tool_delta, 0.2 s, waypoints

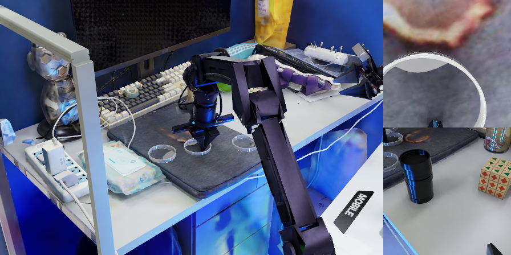R 421 588 1223, -95 32 1, 2 2 100, 72. L 25 684 1060, -5 99 13, 92 0 38, 0. Camera 725, 0 51 86, 100 0 0

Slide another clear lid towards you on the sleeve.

R500500500500500500501 L484512493500502499500
